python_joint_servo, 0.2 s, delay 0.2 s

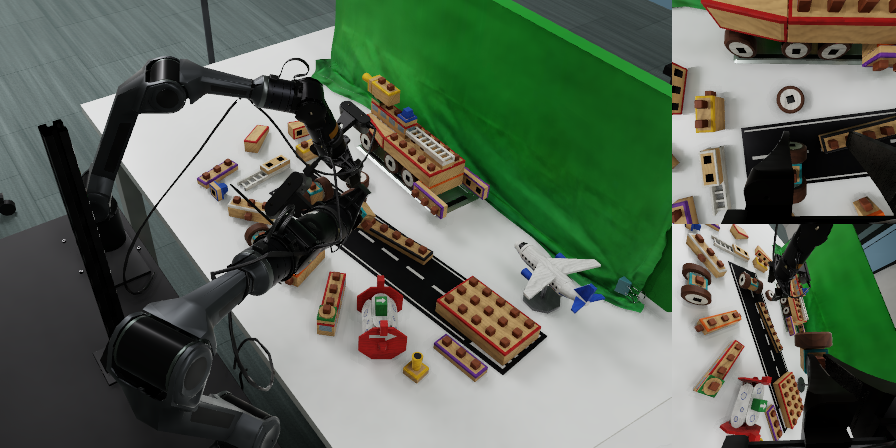R joints 26 62 -42 25 14 -88, 296 -129 242, 75 47 -47, 61 -21 76, 13. L joints -25 119 -96 13 53 -30, 463 136 81, 36 3 -93, 1 -100 -3, 75. Camera -192 -832 994, 41 62 -67, 84 -55 0
right.servo_j([0.451, 1.076, -0.728, 0.435, 0.247, -1.529])
right.gripper.move(0.013)
left.servo_j([-0.429, 2.080, -1.680, 0.230, 0.921, -0.522])
left.gripper.move(0.075)

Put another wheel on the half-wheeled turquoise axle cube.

right.gripper.move(0.000)
left.servo_j([-0.467, 2.255, -1.841, 0.520, 1.003, -1.220])
